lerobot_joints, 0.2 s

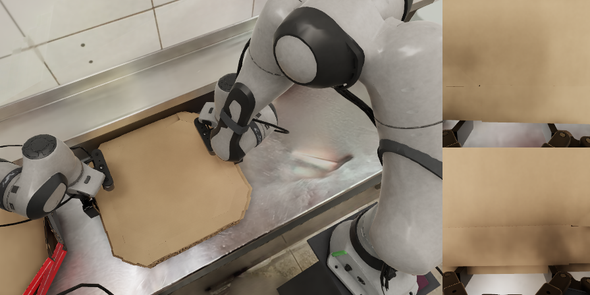R joints 15 39 1 -136 0 174 -73, 446 -177 17, -1 1 -100, 100 -4 -1, 85. L joints 25 44 -21 -128 58 162 42, 484 271 23, 0 1 -100, -100 0 0, 86. Camera 6 75 988, 42 -22 -88, -45 -89 0
{"right_j1.pos": 15.1, "right_j2.pos": 39.1, "right_j3.pos": 1.0, "right_j4.pos": -135.5, "right_j5.pos": 0.2, "right_j6.pos": 173.9, "right_j7.pos": -73.0, "right_grip.pos": 97, "left_j1.pos": 25.1, "left_j2.pos": 43.8, "left_j3.pos": -21.1, "left_j4.pos": -128.4, "left_j5.pos": 58.1, "left_j6.pos": 162.5, "left_j7.pos": 41.8, "left_grip.pos": 97}

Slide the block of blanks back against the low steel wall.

{"right_j1.pos": 15.0, "right_j2.pos": 37.1, "right_j3.pos": -0.3, "right_j4.pos": -137.4, "right_j5.pos": 0.2, "right_j6.pos": 174.4, "right_j7.pos": -72.7, "right_grip.pos": 97, "left_j1.pos": 30.8, "left_j2.pos": 40.1, "left_j3.pos": -24.3, "left_j4.pos": -131.5, "left_j5.pos": 55.5, "left_j6.pos": 161.1, "left_j7.pos": 46.9, "left_grip.pos": 97}
